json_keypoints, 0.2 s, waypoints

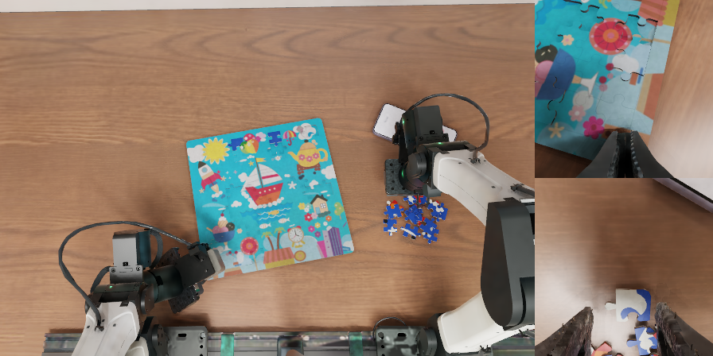R 316 -234 25, 19 -5 -98, 0 -100 5, 42. L 138 157 20, 28 -59 -75, -90 -43 0, 0. Camera 27 30 890, 33 1 -95, 0 -100 -2
{"right": {"points": [293.1, -227.8, 143.0, 315.7, -202.9, 23.7, 315.6, -265.3, 27.0]}, "left": {"points": [104.2, 228.3, 110.6, 129.0, 152.6, 20.2, 147.0, 161.3, 20.2]}}

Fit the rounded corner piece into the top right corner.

{"right": {"points": [293.2, -228.5, 140.9, 316.1, -203.2, 21.6, 316.1, -266.5, 25.0]}, "left": {"points": [99.0, 229.5, 105.1, 121.1, 158.1, 10.8, 139.1, 166.9, 10.4]}}
